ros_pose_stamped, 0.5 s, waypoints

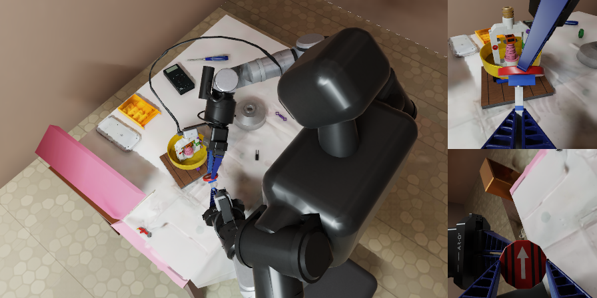R 297 62 165, -31 75 -58, 60 -31 -73, 48. L 263 87 132, 84 -48 -26, -50 -87 0, 8. Camera -42 415 1153, 32 -39 -86, -78 -62 -1
right_pose: {position: {x: 0.2970, y: 0.0620, z: 0.1651}, orientation: {x: -0.811, y: -0.364, z: -0.013, w: 0.458}}
right_gripper: {position: 0.0475}
left_pose: {position: {x: 0.2633, y: 0.0873, z: 0.1322}, orientation: {x: 0.767, y: -0.205, z: 0.588, w: 0.157}}
left_gripper: {position: 0.0082}

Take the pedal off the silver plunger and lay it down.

right_pose: {position: {x: 0.2923, y: 0.0531, z: 0.1649}, orientation: {x: -0.810, y: -0.364, z: -0.012, w: 0.459}}
right_gripper: {position: 0.0024}
left_pose: {position: {x: 0.2633, y: 0.0873, z: 0.1322}, orientation: {x: 0.767, y: -0.205, z: 0.588, w: 0.156}}
left_gripper: {position: 0.0000}
